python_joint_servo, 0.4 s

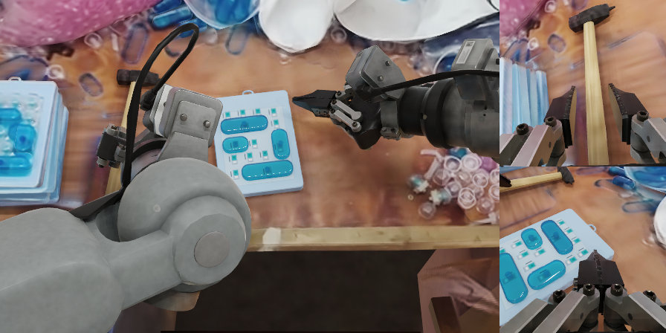R joints -6 59 -22 59 34 -21 -48, 701 -38 41, 39 75 -53, 88 -47 0, 0. L joints -19 -63 66 -88 -120 35 -78, 655 156 39, 60 33 -73, -9 -88 -47, 28. Camera 302 9 708, 43 1 -90, 0 -100 -1
right.servo_j([-0.104, 1.035, -0.390, 1.025, 0.597, -0.359, -0.834])
right.gripper.move(0.000)
left.servo_j([-0.332, -1.093, 1.153, -1.539, -2.089, 0.605, -1.368])
left.gripper.move(0.028)

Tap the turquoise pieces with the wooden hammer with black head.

left.servo_j([-0.380, -1.110, 1.253, -1.486, -2.096, 0.566, -1.280])
